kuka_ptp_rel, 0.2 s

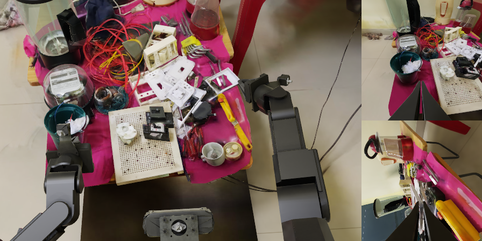R joints -44 13 7 -43 -91 -15 36, 695 -225 103, 80 47 -39, -33 -20 -92, 7. L joints 18 -40 -40 120 27 48 -45, 454 237 202, 91 0 -41, 0 -100 0, 2. Camera -110 10 1094, 56 -3 -83, -6 -100 0

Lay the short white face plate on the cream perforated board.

R: PTP_REL {A1 -0.01, A2 -0.02, A3 0.07, A4 0.04, A5 0.05, A6 -0.10, A7 -0.07}
R: GRIP(0.0)
L: GRIP(2.4)
